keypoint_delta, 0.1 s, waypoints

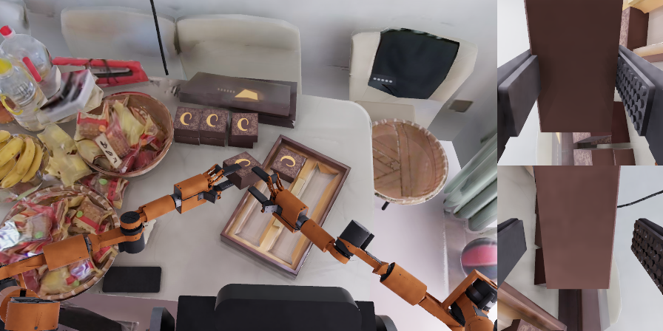R 33 1168 545, -64 23 73, 11 -92 39, 67. L -18 1171 560, 78 32 54, -11 92 -39, 43. Camera 1364, 2 89 45, 100 -2 0

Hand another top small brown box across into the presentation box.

R496503503501491504499509497 L500500500501495502499504499
